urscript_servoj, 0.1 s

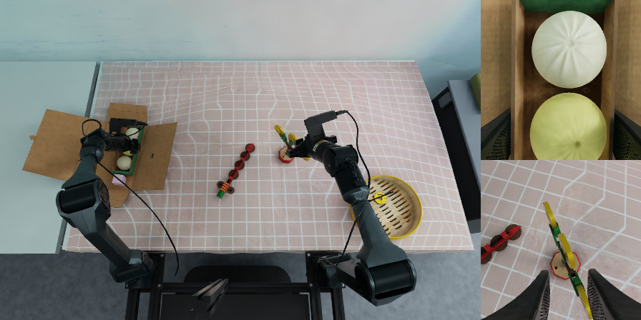R joints 11 79 -67 7 45 -10, 360 -207 221, 56 19 -81, 32 -95 0, 28. L joints 18 115 -75 -15 37 35, 430 407 26, 31 -3 -95, -10 -99 0, 68. Camera 6 -21 1016, 35 0 -94, 0 -100 0
servoj([0.1834, 1.3737, -1.1611, 0.1253, 0.7938, -0.1828]) # right
rq_move(184) # right
servoj([0.3121, 2.0066, -1.3147, -0.2676, 0.6406, 0.6068]) # left
rq_move(80) # left

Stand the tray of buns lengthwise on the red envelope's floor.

servoj([0.3138, 2.0173, -1.3116, -0.2730, 0.6357, 0.6108]) # left
rq_move(95) # left
